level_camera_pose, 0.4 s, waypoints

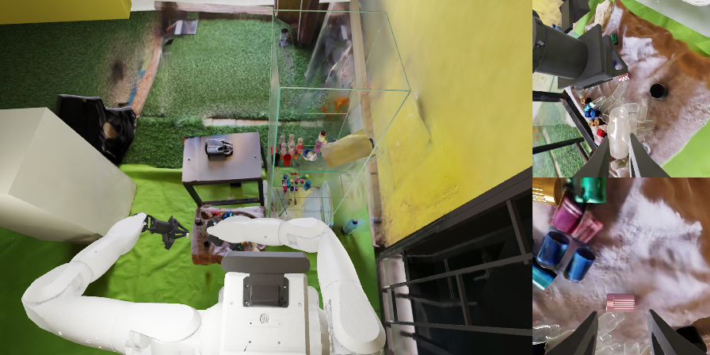R -233 1484 338, 0 100 0, -63 0 -78, 38. L -383 1357 335, 75 66 -4, -57 62 -54, 15. Camera 1524, -1 91 41, 100 1 0
R442871335500600500437500422038 L404839334575566496443562446015

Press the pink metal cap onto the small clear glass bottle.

R442871335500600500438500422040 L404839334575566496443562446000
